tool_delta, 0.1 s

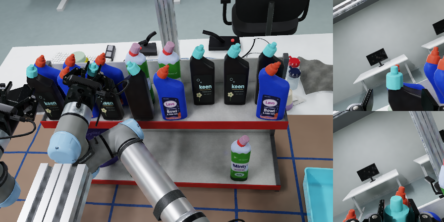R -302 618 750, 11 0 99, 90 43 -10, 33. L -512 618 688, 11 1 99, 90 43 -10, 63. Camera 1196, -10 74 66, 99 13 0

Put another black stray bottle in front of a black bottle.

R525489501500500500467 L500500500500500500501
